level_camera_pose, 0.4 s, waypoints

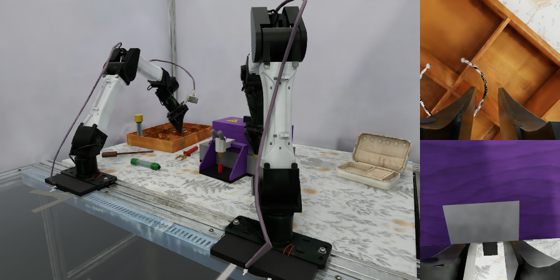R 156 260 856, 27 92 28, 71 1 -70, 25. L -135 284 1267, 58 81 8, 13 0 -99, 23. Camera 350, 0 26 97, 100 1 0
R539565464527592528571501430025 L466571567558581508513500401023

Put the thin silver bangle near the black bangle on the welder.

R538559462529591530573500432025 L466572567559580508513500401021
